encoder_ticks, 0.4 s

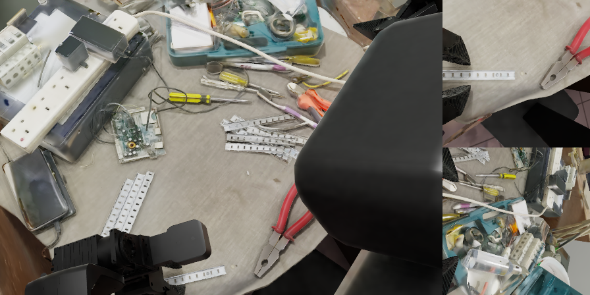R joints 34 -9 -60 -139 -5 43 73, 271 -451 181, 77 29 -57, 37 -93 3, 95. L joints -28 52 -57 -129 -24 23 -85, 250 99 37, -22 -25 -94, -75 66 0, 30. Camera 114 161 821, 25 -35 -90, -81 -59 0
2434,1945,1365,465,1989,2534,2878,95,1732,2639,1400,575,1774,2311,1080,30

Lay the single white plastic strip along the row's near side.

2434,1945,1365,465,1989,2534,2878,95,1720,2641,1370,595,1779,2304,1108,29
